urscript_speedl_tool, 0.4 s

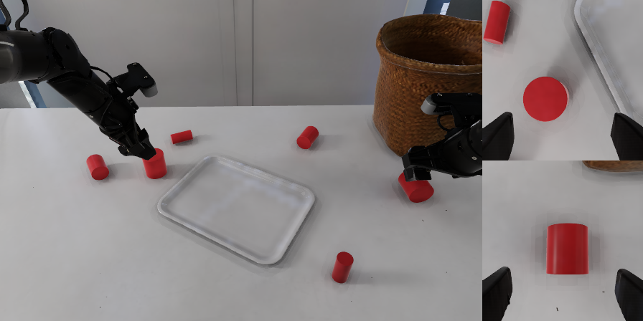R 321 383 420, -3 87 50, 100 0 6, 77. L -196 367 498, 30 90 32, 54 12 -83, 72. Camera 472, -2 64 77, 100 2 0

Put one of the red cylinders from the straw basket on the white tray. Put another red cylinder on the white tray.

speedl(in_tool([0.000, 0.000, 0.000, 0.00, 0.00, 0.00]), a=5) # right
rq_move(56) # right
speedl(in_tool([-0.001, -0.033, -0.001, -0.04, -0.01, -0.17]), a=5) # left
rq_move(54) # left
